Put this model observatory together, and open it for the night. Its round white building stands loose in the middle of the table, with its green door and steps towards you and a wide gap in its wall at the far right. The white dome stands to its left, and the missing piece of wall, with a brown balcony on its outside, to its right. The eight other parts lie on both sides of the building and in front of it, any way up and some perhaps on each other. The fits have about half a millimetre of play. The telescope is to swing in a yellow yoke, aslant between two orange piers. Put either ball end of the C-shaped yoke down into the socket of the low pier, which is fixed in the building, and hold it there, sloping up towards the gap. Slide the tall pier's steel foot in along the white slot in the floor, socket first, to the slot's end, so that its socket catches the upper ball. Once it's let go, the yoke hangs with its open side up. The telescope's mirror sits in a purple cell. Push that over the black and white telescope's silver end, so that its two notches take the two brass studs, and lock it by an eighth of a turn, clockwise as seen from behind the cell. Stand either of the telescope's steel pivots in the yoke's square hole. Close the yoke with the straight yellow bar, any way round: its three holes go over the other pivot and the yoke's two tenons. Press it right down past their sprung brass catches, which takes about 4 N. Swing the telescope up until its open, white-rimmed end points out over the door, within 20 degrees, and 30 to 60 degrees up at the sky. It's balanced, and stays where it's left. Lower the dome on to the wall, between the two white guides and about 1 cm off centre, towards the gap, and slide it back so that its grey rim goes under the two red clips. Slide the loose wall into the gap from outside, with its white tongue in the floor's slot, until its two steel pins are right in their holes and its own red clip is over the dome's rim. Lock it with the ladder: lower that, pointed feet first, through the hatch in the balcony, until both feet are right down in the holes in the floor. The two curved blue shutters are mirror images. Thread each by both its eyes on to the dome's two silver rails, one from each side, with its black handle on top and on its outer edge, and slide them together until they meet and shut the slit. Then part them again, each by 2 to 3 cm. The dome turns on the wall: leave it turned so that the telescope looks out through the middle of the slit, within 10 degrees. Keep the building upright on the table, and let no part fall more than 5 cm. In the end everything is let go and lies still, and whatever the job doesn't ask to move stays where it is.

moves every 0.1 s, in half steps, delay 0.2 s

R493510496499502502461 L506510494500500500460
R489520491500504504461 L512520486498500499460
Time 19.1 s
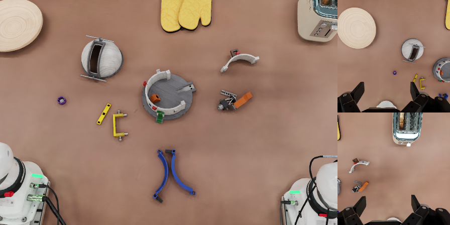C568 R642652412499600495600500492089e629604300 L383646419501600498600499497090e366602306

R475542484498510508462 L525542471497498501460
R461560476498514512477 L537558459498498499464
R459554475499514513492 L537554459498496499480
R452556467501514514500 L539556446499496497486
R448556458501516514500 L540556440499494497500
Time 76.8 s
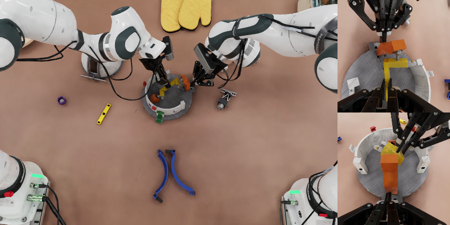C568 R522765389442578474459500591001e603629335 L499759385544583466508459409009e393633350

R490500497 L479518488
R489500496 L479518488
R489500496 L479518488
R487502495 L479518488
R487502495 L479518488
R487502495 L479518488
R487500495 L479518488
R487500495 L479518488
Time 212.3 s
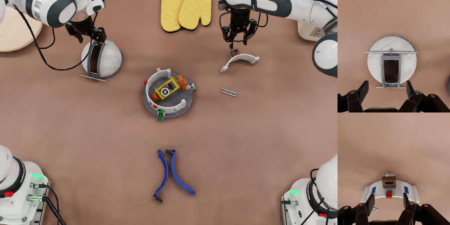C568 R572754429512592463595501533060e615652353 L422738420500600501597501475077e375610328

R498550495 L512544520
R500538496 L510534519
R499532497 L509528516
R500526500 L509522516
R501522503 L509516516
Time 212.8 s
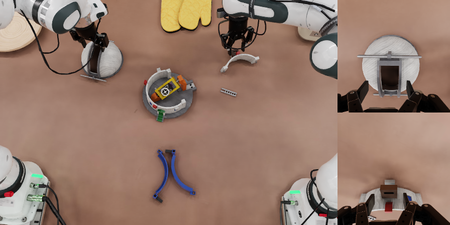C568 R572762428512592463594501533060e615655354 L423746421500600501597500475077e376613333

R501518503 L509512516
R500516504 L509510516
R500514504 L507510516
R500514504 L507510513
R500514504501502498460 L504510509500500500460
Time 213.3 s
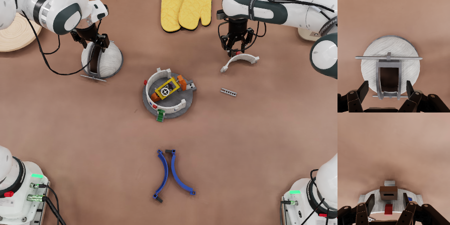C568 R572763427512592463594501533060e615655354 L423748422500600501597500475077e377614335

R498514504501502498460 L503506504500500500460
R496512503501504498460 L502502501500500500460
R496508503501504498460 L500496500502500501460
R496506503501502498466 L499496497502500501460
R496506503500502500466 L499496497502500501460
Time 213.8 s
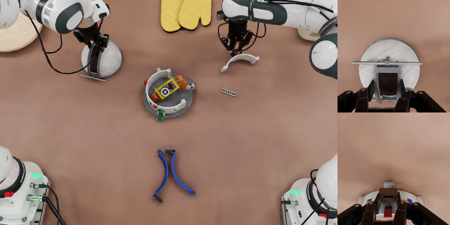C568 R572764428512592464594500533034e615655354 L424749423500600501597500476051e377616337

R496506503500502500466 L499496497500500500460
R496506503 L497496496
R496506503 L497496496
R496506503 L497496496
R496506503 L497496496
R496506503 L497496496
R496506503 L497496496
R496500503 L497492496
R496496503 L497486496
R496476503 L497466496
R496456503 L497448496
R496432503 L497426496
R497410501 L498410495
R500406496 L501414494
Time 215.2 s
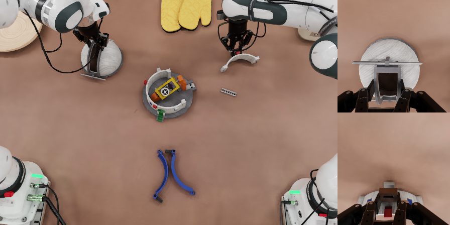C568 R572764428512593464595500532034e615655354 L424747424500600501597501475051e377615335

R500408491 L507426492
R500430488 L510452490
R499450486 L513474489496502495490
R500464484 L515488490494502494490
R500470484 L515494490494502494490
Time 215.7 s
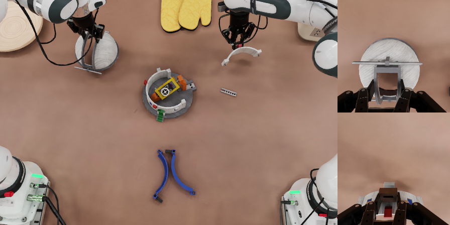C568 R572754430513593466595499532034e615651353 L422735424497600503597503476051e376611329

R500472484 L515494490494502494490
R500472484 L515494490494502494490
R498472487 L513492493496502495490
R498476492 L508492498
R498484495 L504492502
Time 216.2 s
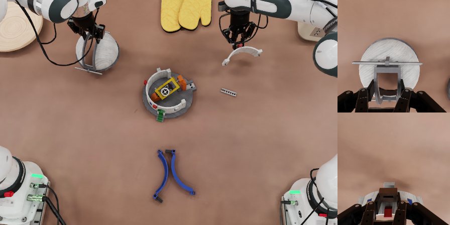C568 R572753429513593464595499532034e615651353 L423735423499600502597502476051e376611329

R499494497 L499494502
R499504497
R501508498
R501508498
R501508498
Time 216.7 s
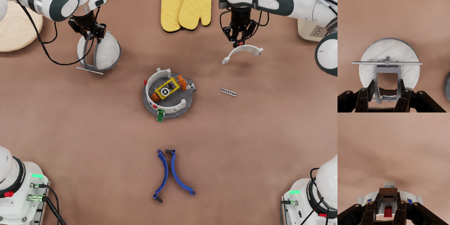C568 R572749428512592464595500531034e615649352 L424734423500600501597501475051e376611329

R501506498
R500506500
R499504502
R498502504
R498502504
R498502504
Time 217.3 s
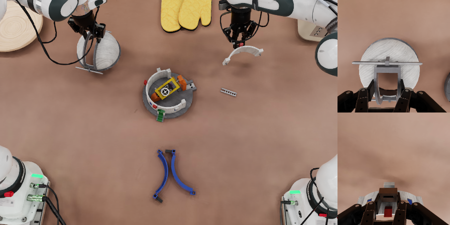C568 R572750428512592463595500532034e615649352 L424734423500600501597500475051e376611329

R498502504
R498502504
R498502504
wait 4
R496500498500504500490 L506490494
R494500494502508501490 L511480492
R486498488502518501490 L530458482
R481496480504528500490 L546440475
R485492478503526499490 L545444477
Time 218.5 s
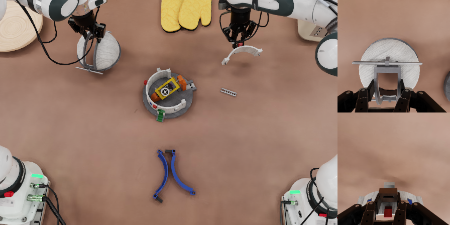C568 R571750428510593464595501531034e616649352 L424733423500600501597500475051e376610328

R486484472504528497490 L555442475
R483478468503530499490 L563444473
R481476464503534499490 L574444470500494500490
R490478469504526497490 L561458481
R491480467502526496490 L566462479
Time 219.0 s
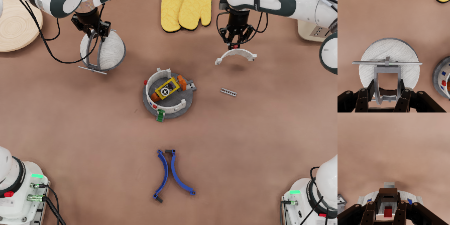C568 R566752426502593464599503515034e617646351 L432723416500600501596501474051e376608322

R486480467501528498490 L570466477
R481480464501532498490 L582466472
R487482470501526498490 L569472479
R488480468501526498490 L573474476
R485480469500530500490 L576478474499494497490
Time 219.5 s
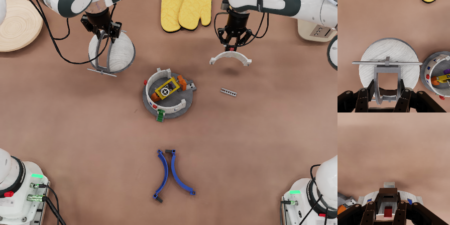C568 R562751422495593465600504498034e619642348 L444716410499600501597501474051e378607318

R482478467500534500490 L585478469499494497490
R489480471501526498490 L573482476
R490480469501526498490 L577486476
R485478469500528500490 L581490474
R480478466498532499490 L592492471
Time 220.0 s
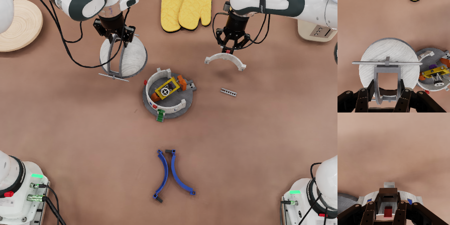C568 R559750419488593465598506483034e620638346 L455713403500600501597500474051e380607317

R487480470498526499490 L580496480
R487480470498526499490 L584502480
R483480468497530501490 L588508482
R480478466497532501490 L597512481
R487480470498526499490 L584512489
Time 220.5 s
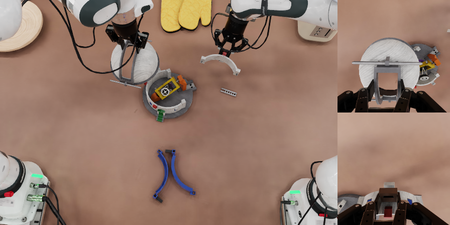C568 R555749416480592467594507465034e621634343 L467710394501600501597499475051e383607316

R487478470498526499490 L585516490
R482478470496528500490 L585520490
R479478468496532500490 L594522488503494504490
R486480472496526500490 L578520495503496504490
R483478468496528500490 L582526493503496504490
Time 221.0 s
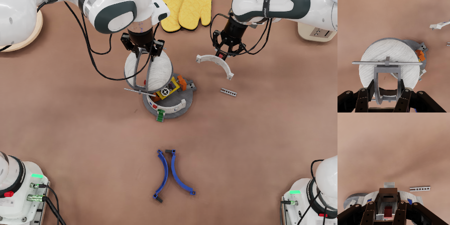C568 R551748412473591468587508451034e622630341 L479710387502600499597497475051e386609318

R478478465495534502490 L584530494503496504490
R479478468495532502490 L577530497504496505490
R476476461492536502490 L572540498505496503490
R472476459489540503490 L565546502505496503490
R480476466491532500490 L550542509505496503490
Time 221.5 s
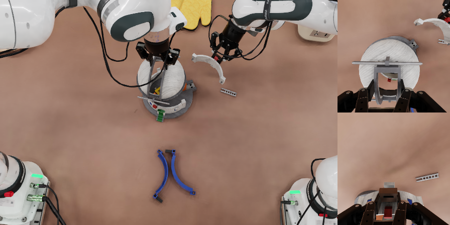C568 R546748408464589471575508434034e622627338 L492713380502600498597497476051e392612322

R481478464491532500490 L540546518506496501490
R479476468490532501490 L535546524506496501490
R479476468492532502490 L531548526506496501490
R487478474493522501490 L528538524506496501490
R490478476496518500490 L528536524507498499490
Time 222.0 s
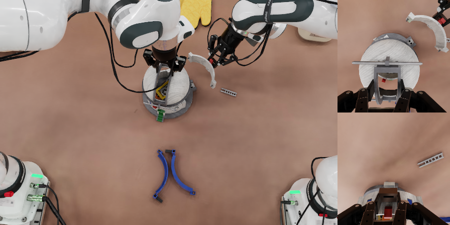C568 R540746404455585473559505419034e623624335 L496719377501600498597498476051e395614324

R489478478496516500490 L527534526507498499490
R487478479496518500490 L525534525509498500490
R487478479494518499490 L523536524509498500490
R490478481496514500490 L521534523509498500490
R491478484496512500490 L522534521507496499490
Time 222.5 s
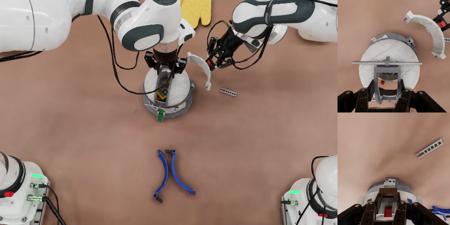C568 R538746401451583475549503413034e623622333 L497722377501600497597498476051e397616326

R491478484496512500490 L521534521506496501490
R492478486498510499490 L518532521508496502490
R493480487498508499490 L518528521509496500490
R495480488 L520524522509498500490
R497480489 L518522521509498500490
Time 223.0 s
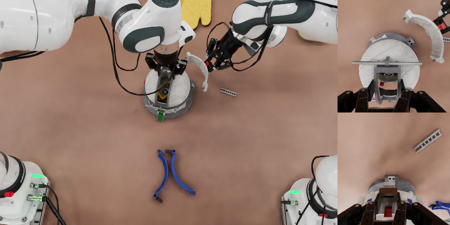C568 R536746399448582476543501410034e623622332 L498725378501600497597498476051e397617327

R498480492 L516520520509498500490
R498478492 L516520520509498500490
R498480492 L516520516506498501490
R499486493 L512514511
R500494496 L511506509
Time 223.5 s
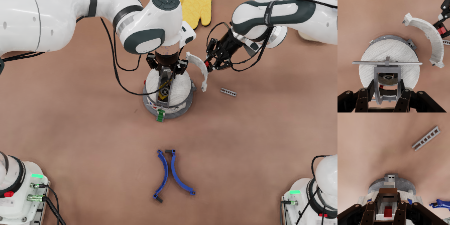C568 R536744399448582476542500409034e623621331 L498726379501600500597499477051e398617327

R501500498 L507498508
L503494506
R501504503 L499494502
R498504504 L496496498
R498502504 L495498497
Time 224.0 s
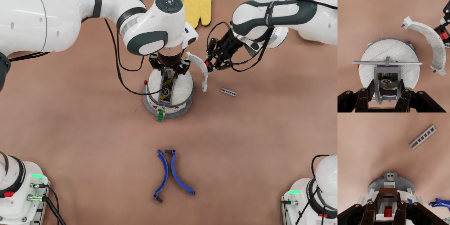C568 R536743398448582477541500409034e622619329 L500728381501600501597499477051e400619328

R496502503 L495500497
R496502503 L495500497
R496502503 L495500497
R496502503 L495498497
R496502503 L497498496
R496502503
R496502503
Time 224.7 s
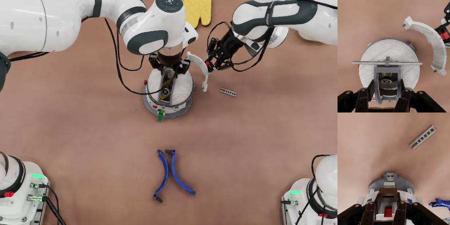C568 R536743398448582477541500409034e623619329 L500728381501600501597499477051e400619328

R496502503
R496502503
R496502503
R496502503
R496500503
R498500504
R498500504
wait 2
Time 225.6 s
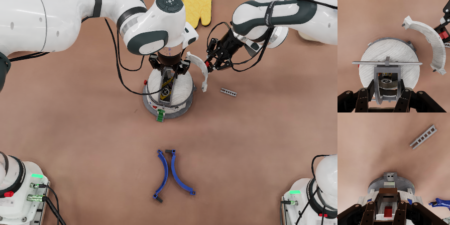C568 R536743398448582477541500409034e623620330 L500728380501600500597499477051e400619328

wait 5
L497502501
L497504501
L499508502
L498510504
L498512504
L498512504501500503490
L498512504
L500512504
L503512504
L503512504
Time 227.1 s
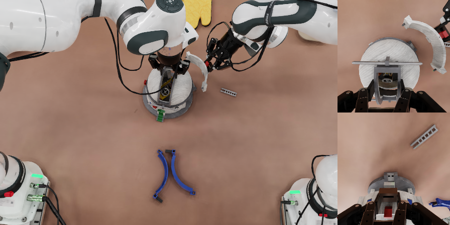C568 R536743398448582476541500409034e623620330 L500728380500600501597500477051e400619328

L503512504
L504510502
L505508503
L505504503
L507500504
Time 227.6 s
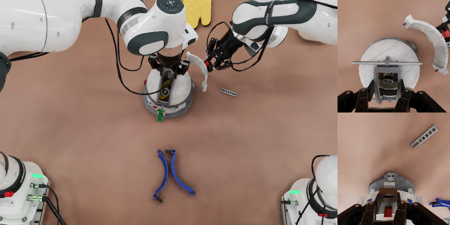C568 R536743398448582476541500409034e623620330 L499729380499600501597501477051e400619329

L507498504
L507496504
L507498504
L505498503
hold
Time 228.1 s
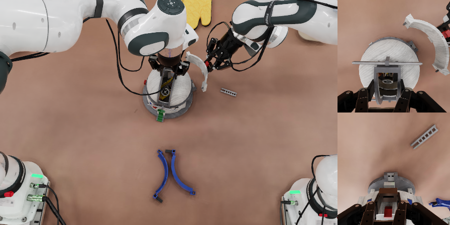C568 R536743398448582476541500409034e623620330 L499729380499600501597501477051e400619329

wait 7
L500502500
hold
L500506500
L500510500500502500490
L498512499
L498512499
L498512499
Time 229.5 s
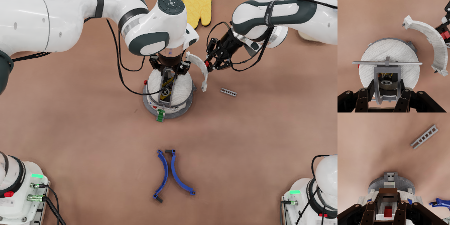C568 R536743398448582476541500409034e623620330 L500730381500600501597500477051e401620329

L497512501
L496512500
L496512500
L496510498
L496508498
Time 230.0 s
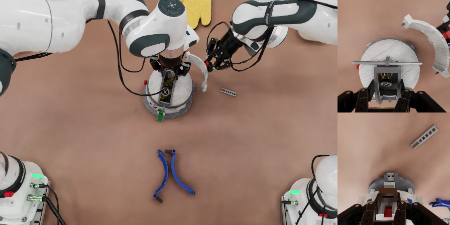C568 R536743398448582476541500409034e623620330 L500732381500600501597500477051e401620330

L495506497
L495506497
L495506497
L495506497
L495506497
L495506497
L495506497
L495506497
L495506497
L495506497
L496504498500500500514
L498502499500500500505
L498502499500500500505
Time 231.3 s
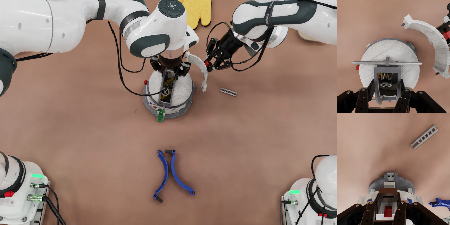C568 R536743398448582476541500409034e623620330 L501732381500600501597500477051e401621330

hold
hold
hold
L498498499500500500460
L498498499500500500460
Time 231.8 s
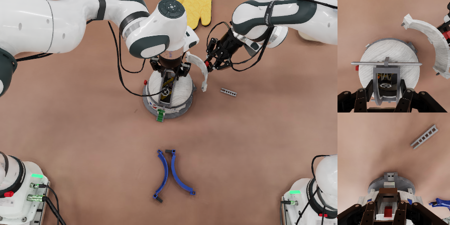C568 R536743398448582476541500409034e623620330 L501733381500600501597500476056e402621330

L498498499500500500460
L496502498497500501460
L499502497497500501460
L499502497497500501460
hold
